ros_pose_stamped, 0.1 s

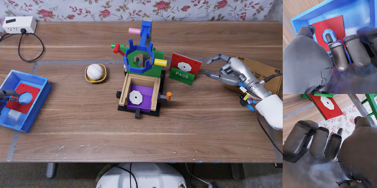R 596 -263 182, 29 85 -44, -93 36 6, 34, tips -49 -138 235, -46 -183 235, -19 -143 134, -1 -140 129, 18 -149 122. L 544 478 101, 22 -73 -65, -6 65 -75, 30, tips -59 145 226, -58 183 226, -29 149 127, -8 150 123, 8 157 114. Camera 149 -4 863, 46 -1 -89, -4 -100 -1
right_pose: {position: {x: 0.5963, y: -0.2628, z: 0.1824}, orientation: {x: -0.467, y: 0.707, z: 0.323, w: 0.421}}
right_gripper: {position: 0.0342}
right_thumb: {thumb_x: -0.0485, thumb_y: -0.1383, thumb_z: 0.2353}
right_index: {index_x: -0.0459, index_y: -0.1828, index_z: 0.2355}
right_middle: {middle_x: -0.0189, middle_y: -0.1427, middle_z: 0.1336}
right_ring: {ring_x: -0.0011, ring_y: -0.1402, ring_z: 0.1286}
right_little: {little_x: 0.0184, little_y: -0.1488, little_z: 0.1224}
left_pose: {position: {x: 0.5439, y: 0.4781, z: 0.1006}, orientation: {x: -0.073, y: 0.905, z: -0.410, w: 0.088}}
left_gripper: {position: 0.0296}
left_thumb: {thumb_x: -0.0593, thumb_y: 0.1454, thumb_z: 0.2259}
left_index: {index_x: -0.0575, index_y: 0.1832, index_z: 0.2261}
left_middle: {middle_x: -0.0290, middle_y: 0.1492, middle_z: 0.1269}
left_ring: {ring_x: -0.0082, ring_y: 0.1501, ring_z: 0.1229}
left_little: {little_x: 0.0084, little_y: 0.1573, little_z: 0.1137}

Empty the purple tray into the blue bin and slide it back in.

right_gripper: {position: 0.0365}
right_thumb: {thumb_x: -0.0482, thumb_y: -0.1391, thumb_z: 0.2351}
right_index: {index_x: -0.0458, index_y: -0.1825, index_z: 0.2354}
right_middle: {middle_x: -0.0189, middle_y: -0.1426, middle_z: 0.1337}
left_pose: {position: {x: 0.5464, y: 0.4620, z: 0.1016}, orientation: {x: 0.009, y: 0.913, z: -0.395, w: 0.098}}
left_gripper: {position: 0.0322}
left_thumb: {thumb_x: -0.0589, thumb_y: 0.1462, thumb_z: 0.2256}
left_index: {index_x: -0.0575, index_y: 0.1830, index_z: 0.2261}
